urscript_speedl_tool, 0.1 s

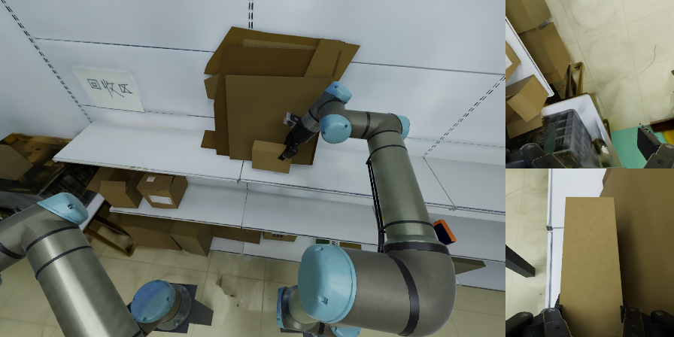R 140 557 563, -42 91 8, 19 0 98, 51. L -655 552 197, -41 88 23, -46 2 -89, 87. Camera 1184, 2 76 65, 100 -3 0

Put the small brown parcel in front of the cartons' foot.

speedl(in_tool([-0.008, 0.016, 0.020, 0.00, 0.00, 0.00]), a=5) # right
rq_move(221) # right
speedl(in_tool([0.000, 0.000, 0.000, 0.00, 0.00, 0.00]), a=5) # left
rq_move(1) # left
